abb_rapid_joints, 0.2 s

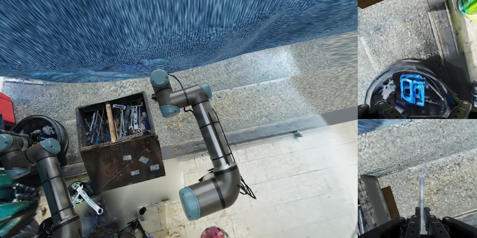R joints 77 -84 81 -88 -90 -156, 557 -300 337, 0 0 -100, -60 -80 0, 10. L joints 86 -62 66 -101 -80 -54, 729 439 268, 13 16 -98, -78 63 0, 87. Camera 220 -188 1347, 21 -12 -97, -53 -85 -1
T_ROB_R: MoveAbsJ [77.3,-83.7,81.3,-87.8,-90.0,-156.0], vmax, fine, tool0;
T_ROB_R: g_MoveTo 10.1;
T_ROB_L: MoveAbsJ [86.3,-62.3,66.0,-100.5,-80.4,-54.2], vmax, fine, tool0;
T_ROB_L: g_MoveTo 87.3;

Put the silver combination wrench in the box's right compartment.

T_ROB_R: MoveAbsJ [88.4,-78.4,71.9,-83.6,-90.0,-155.6], vmax, fine, tool0;
T_ROB_R: g_MoveTo 0.0;
T_ROB_L: g_MoveTo 87.6;
